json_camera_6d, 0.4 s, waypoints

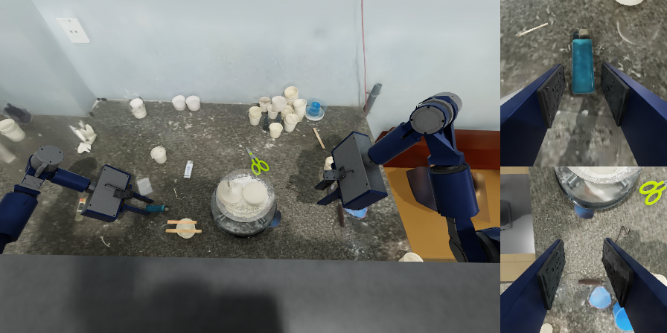R 194 75 636, -33 51 80, 2 -84 54, 37. L -351 137 809, 64 43 64, -1 84 -55, 36. Base. Head 0 57. Camera 780, 2 -54 -84
{"right": {"position": [0.194, 0.075, 0.636], "rotation": [-0.942, -0.194, -0.273, 0.016, -0.841, 0.541], "gripper": 0.037}, "left": {"position": [-0.351, 0.137, 0.809], "rotation": [0.768, -0.342, -0.542, -0.014, 0.836, -0.548], "gripper": 0.036}, "base": [0.000, 0.000, 0.000], "head": [0.000, 1.000]}

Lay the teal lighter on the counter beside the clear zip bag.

{"right": {"position": [0.193, 0.075, 0.636], "rotation": [-0.943, -0.194, -0.271, 0.018, -0.841, 0.541], "gripper": 0.038}, "left": {"position": [-0.364, 0.070, 0.728], "rotation": [0.766, -0.334, -0.549, -0.027, 0.837, -0.547], "gripper": 0.036}, "base": [0.000, 0.000, 0.000], "head": [0.000, 0.998]}
